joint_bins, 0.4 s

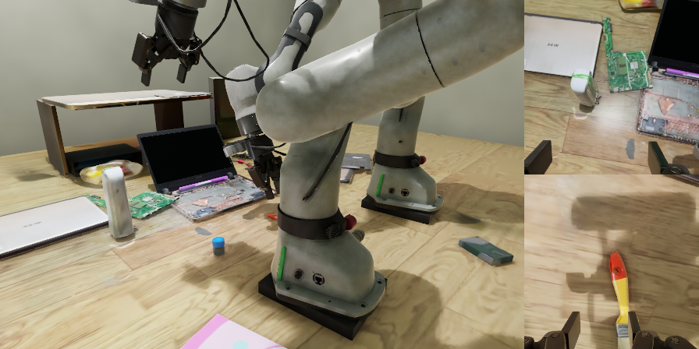R joints 5 10 42 -145 13 135 32, 219 65 87, -36 -3 -93, 9 -100 0, 48. L joints 4 -64 6 -163 1 126 7, 349 309 393, 46 -2 -89, 0 -100 2, 88. Camera -290 772 437, 58 -74 -32, -79 -62 0

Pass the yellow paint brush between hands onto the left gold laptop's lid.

129 130 131 126 126 126 124 139 128 128 128 128 128 128 128 255
